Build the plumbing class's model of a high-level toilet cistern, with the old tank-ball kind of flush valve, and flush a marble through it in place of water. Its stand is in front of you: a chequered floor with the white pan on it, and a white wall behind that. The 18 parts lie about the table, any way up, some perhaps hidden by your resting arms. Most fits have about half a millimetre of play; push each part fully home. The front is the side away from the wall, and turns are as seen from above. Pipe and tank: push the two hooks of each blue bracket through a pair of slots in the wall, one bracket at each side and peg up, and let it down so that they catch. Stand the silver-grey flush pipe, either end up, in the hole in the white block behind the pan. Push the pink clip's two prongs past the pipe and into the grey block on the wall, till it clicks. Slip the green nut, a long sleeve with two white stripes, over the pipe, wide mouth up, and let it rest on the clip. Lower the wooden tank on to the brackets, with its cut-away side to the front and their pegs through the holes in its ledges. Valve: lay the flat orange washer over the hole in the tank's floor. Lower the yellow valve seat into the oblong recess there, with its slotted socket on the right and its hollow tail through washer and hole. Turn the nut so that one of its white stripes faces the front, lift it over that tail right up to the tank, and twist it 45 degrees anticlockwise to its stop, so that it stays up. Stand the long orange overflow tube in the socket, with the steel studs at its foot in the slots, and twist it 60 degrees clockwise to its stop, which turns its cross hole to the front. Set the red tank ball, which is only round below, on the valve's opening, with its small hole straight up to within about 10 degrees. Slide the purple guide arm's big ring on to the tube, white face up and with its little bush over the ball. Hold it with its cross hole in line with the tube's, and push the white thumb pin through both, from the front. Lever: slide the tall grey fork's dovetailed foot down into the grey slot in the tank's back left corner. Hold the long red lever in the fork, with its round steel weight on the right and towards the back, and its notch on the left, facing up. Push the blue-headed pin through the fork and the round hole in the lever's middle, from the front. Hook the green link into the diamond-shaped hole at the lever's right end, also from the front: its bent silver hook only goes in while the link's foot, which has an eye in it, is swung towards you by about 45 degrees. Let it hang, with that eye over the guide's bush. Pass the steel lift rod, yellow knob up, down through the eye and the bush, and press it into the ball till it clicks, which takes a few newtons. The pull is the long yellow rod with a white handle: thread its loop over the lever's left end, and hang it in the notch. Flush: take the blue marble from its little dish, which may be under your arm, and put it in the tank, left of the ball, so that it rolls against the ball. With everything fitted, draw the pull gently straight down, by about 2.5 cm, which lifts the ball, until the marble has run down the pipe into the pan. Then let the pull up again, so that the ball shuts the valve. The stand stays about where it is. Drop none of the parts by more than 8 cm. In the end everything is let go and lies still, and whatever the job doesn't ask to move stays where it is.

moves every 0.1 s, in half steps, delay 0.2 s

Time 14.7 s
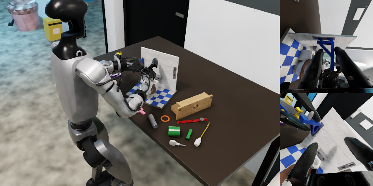C537 R515659519516505599557418495072e490653431 L501660528593510534506401511028e419668491

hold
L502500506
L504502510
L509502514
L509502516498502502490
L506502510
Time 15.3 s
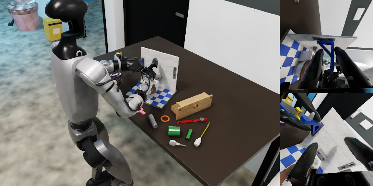C537 R515659519516505599557418495072e490653431 L502660529593510534507401511028e420668491

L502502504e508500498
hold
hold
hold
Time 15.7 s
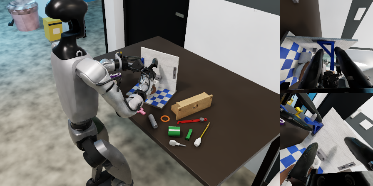C537 R515659519516505599557418495072e490653431 L503660530594511533507401511028e421668493

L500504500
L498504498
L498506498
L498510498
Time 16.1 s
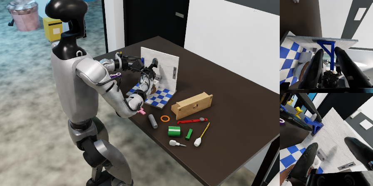C537 R515659519516505599557418495072e490653431 L503661530594511533508401511028e421668492

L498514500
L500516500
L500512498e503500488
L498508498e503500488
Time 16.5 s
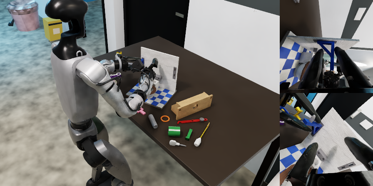C537 R515659519516505599557418495072e490653431 L503662530594511533507401511027e421668492

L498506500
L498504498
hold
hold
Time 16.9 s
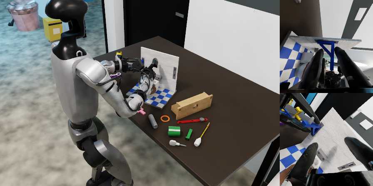C537 R515659519516505599557418495072e490653431 L503663530594511533507401511027e422668491

hold
L500502500500500500530
L500502498500500500530
L500502498500500500524
L500500500500500500505
hold
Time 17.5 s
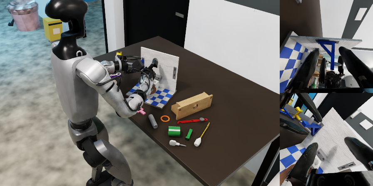C537 R515659519516505599557418495072e490653431 L502663530594511534508401511053e421668491

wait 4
L490498496
L478496493
L467494487
L465492486
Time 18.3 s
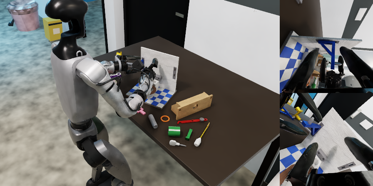C537 R515659519516505599557418495072e490653431 L501663530593511534508401511056e421668490

L465492486
L463492486
L452490504510496494500
L439488523520494489500e455492488
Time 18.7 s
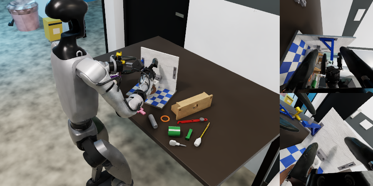C537 R515659519516505599557418495072e490653431 L496663528593511534508401511056e416668487

L428488539546498496500
L422488548568504505500
L438502553579510520500
L456518556578514533500
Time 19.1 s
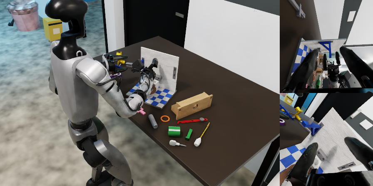C537 R515659519516505599557418495072e490653431 L485661531593502536505400493056e407666487

L467532572572510545500
L468536584570506551500
L461536604566500553500
L453534618567494557500
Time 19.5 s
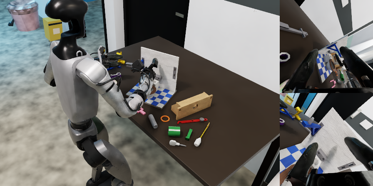C537 R515659519516505599557418495072e490653431 L478663541596506527520417447056e398662500

L440532629565492559500
L430528631565490561500
L417538610559502563500
L410548582553512564500
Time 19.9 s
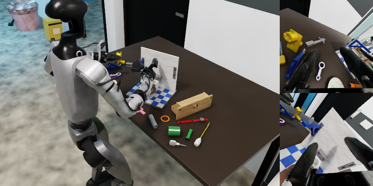C537 R515659519516505599557418495072e490653431 L471670559591528532542456421056e396654513

L419558534534522555500
L434560501520526543500
L474540499509518524500
L503524516506506510500
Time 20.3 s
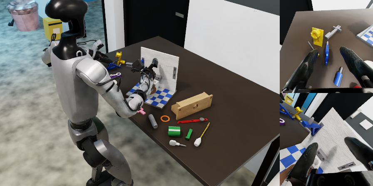C537 R515659519516505599557418495072e490653431 L457680568580550532541493409056e394647519

L509508522506498502500
L497502518
L491494516
L491490516
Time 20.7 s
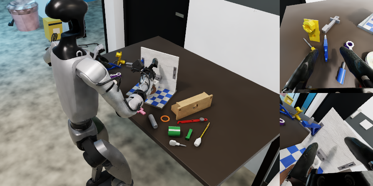C537 R515659519516505599557418495072e490653431 L458686567579555527534497406056e395647520

L493488516504496498500
L493488516504496498500
L493490514
L494492510
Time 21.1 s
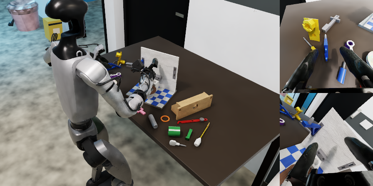C537 R515659519516505599557418495072e490653431 L457686568578555528535498406056e395647520

L496494506
L498498502
hold
hold
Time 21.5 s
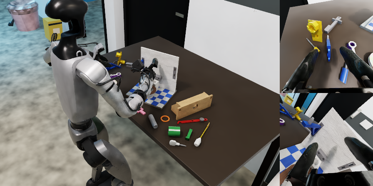C537 R515659519516505599557418495072e490653431 L457685569578555530536499407056e395647521

hold
L514508505502500500479
L527516511504500498479
L535524512504500500489
L533530511
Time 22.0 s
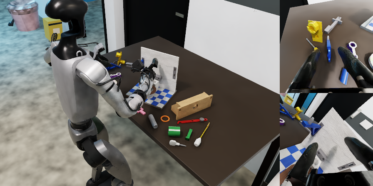C537 R515659519516505599557418495072e490653431 L458685570579554530536499407041e396647521

L528528509
L524526507
L516520503
L514514499
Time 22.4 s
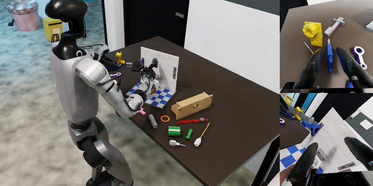C537 R515659519516505599557418495072e490653431 L464688573579553531536501407035e402650523

L510508498
L510504496
L508502496
L508500496
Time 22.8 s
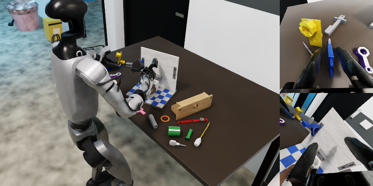C537 R515659519516505599557418495072e490653431 L465691573578554531537501407035e405651523

L508500496
L508500496
L506500498
hold
hold
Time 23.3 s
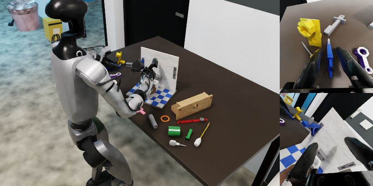C537 R515659519516505599557418495072e490653431 L466691573578554531536501407035e405651523

hold
hold
L500500500500500500464
L500500500500500500464
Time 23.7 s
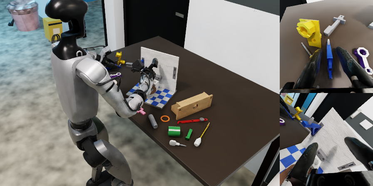C537 R515659519516505599557418495072e490653431 L466691573578554531536501407035e405651523

L500500500500500500480
L500500500500500500490
L500500500500500500490
L500500500500500500490
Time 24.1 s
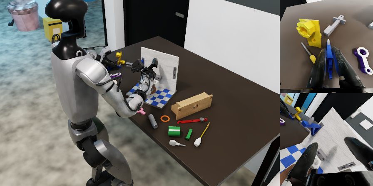C537 R515659519516505599557418495072e490653431 L466691573578554531536501407011e405651523

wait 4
R505504488494498510466 L500488500
R509508474489494523466 L500476500
R504504450482484541479 L500450500
R497500432478478553500 L498430502
R474480421482466555500 L505452476500514496490
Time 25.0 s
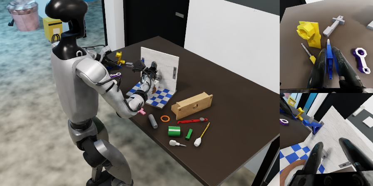C537 R516660516513511599563423501040e491652429 L466689573578555530535502406011e404650524

R456462416488458553500 L510482450502526494490
R440446413494450542500 L526476415507546484490
R430434409500446536500 L543456390513560475490
R426430407503444528500 L551432380517568467490
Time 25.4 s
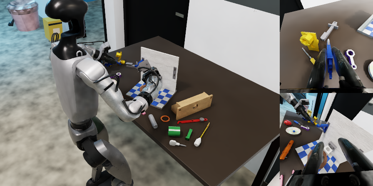C537 R513658504492524597580444521038e493648420 L466682569580554525529501404011e401647524

R426428405505442522500 L547420380518566463490
R436438415505450512500 L537412380520564461490
R447448424504458508500 L527410381522562461490
R461472468504476504500 L515408379526560459490
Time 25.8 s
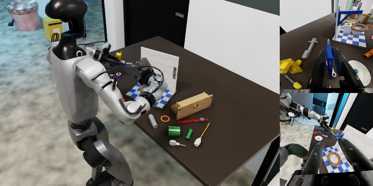C537 R498646485452520585576460552038e493641410 L475671547593535492488509401011e398647522

R470488505504490502500 L507410380530560459490
R485500513 L496414376532560457490
R494506506 L490416374532560455490
R502506500 L486426368524562457490
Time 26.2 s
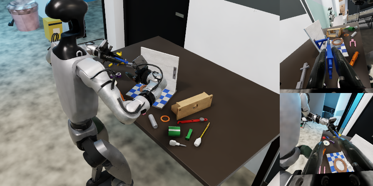C537 R491641480439516578568460562038e493639408 L479657529592519464460528412011e398648522

R504506500 L484436365516562459490
R504504498 L499468388493548480490
R504504498 L512496413474534501490
R504504498 L520518449469518517490
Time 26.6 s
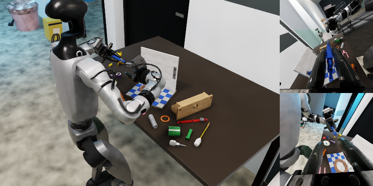C537 R490641481439516577567460562038e493639408 L478642504573503432442555440011e402650522

R504502500 L517524471473508521490
R504502500 L512516489483502515490
L506504496490500506490
L502498498494500502490
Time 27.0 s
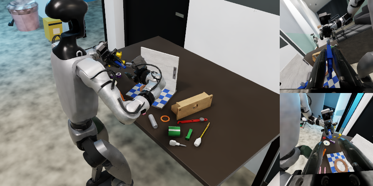C537 R490641481439516578568460562038e493639408 L481645495565497424432543441011e407654521

hold
L500496498
L500496498
L500496498
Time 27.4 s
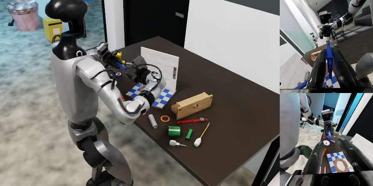C537 R490642481439517578568461562038e493639408 L481645495565497424431541440011e407654521

hold
hold
hold
hold
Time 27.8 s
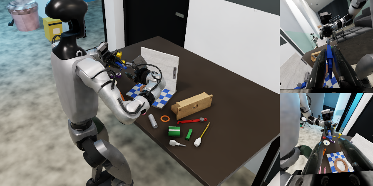C537 R490642481439517578568461562038e493639408 L481645495565496424431540439011e407654521

R494504508500502502500
R489510517502504502500
R479510527
R473510533
R475506531
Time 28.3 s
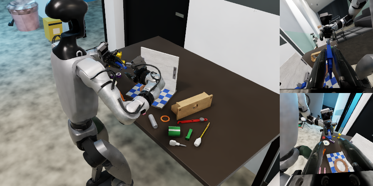C537 R490643483441516579569461560038e493640409 L481645495565496424431540439011e407654521

R477506527
R483504521
R487502515
R490500508
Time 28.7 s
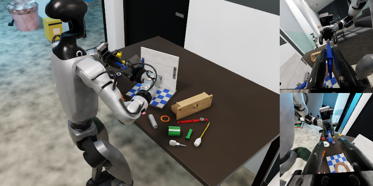C537 R486644488441516579570461560038e493641411 L481645494565496424431540439011e407654521

R494498504
R494498504
R496498504
R496496502
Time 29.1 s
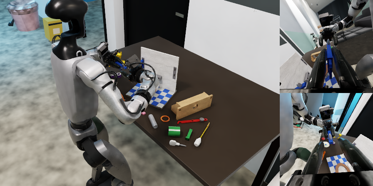C537 R485644489441516579570461560038e493642411 L481645494565496424431540439011e407654521

R498498500
R498498500
hold
R500498500502500502463
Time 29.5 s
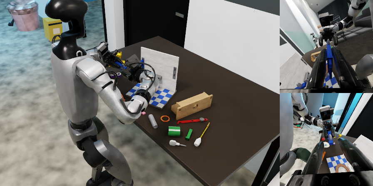C537 R485644489441516579570461560038e493642412 L481645494565496424431540439011e407654521

R500498500502500502463
R500500500500500500478
R500500500500502500490
R500500500500502500491
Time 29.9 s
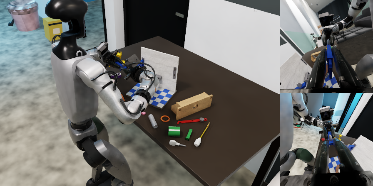C537 R485644489441515579570460560011e493642412 L481645494565496424431540439011e407654521

R500500500500500500491
hold
hold
hold
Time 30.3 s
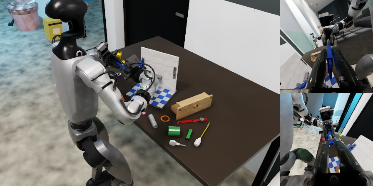C537 R485644489441515579570461560011e493642412 L481645494565496424431540439011e407654521

hold
L500500502500500500530
L500500500500500500530
L498500500500502500522
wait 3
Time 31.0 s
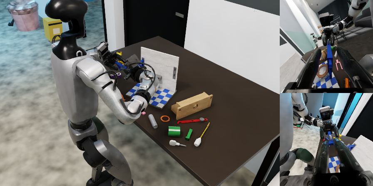C537 R485644489441515579570461560011e493642412 L481645495565496424431540439039e407654521

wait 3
L492500510
L485502519
L479502527
L475502531
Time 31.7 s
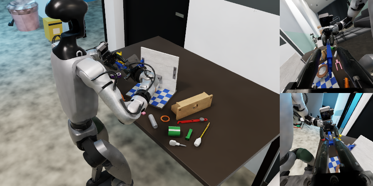C537 R485644489441515579570461560011e493642412 L480645495564496424431540440039e407654521

L475502533
L475502533
L479482519486498501500
L480462507474498503500
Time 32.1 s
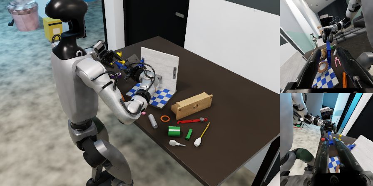C537 R485644489441515579570461560011e493642412 L476645500564496423431540440039e404652521

L476438507450494508500
L473424517435490513500
R498484508506504504491 L480444545431476519500
R495466518512506505491 L491468568435464525500
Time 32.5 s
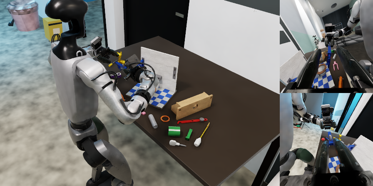C537 R485644489441515579570461560011e493643412 L472638503567482428432524431039e399650520

R508428538525524515491 L506514596447448528500
R524398553533538525491 L513544610459438532500
R566414549525560531491 L517576615471434531500
R602446537516572533491 L515596613479434533500
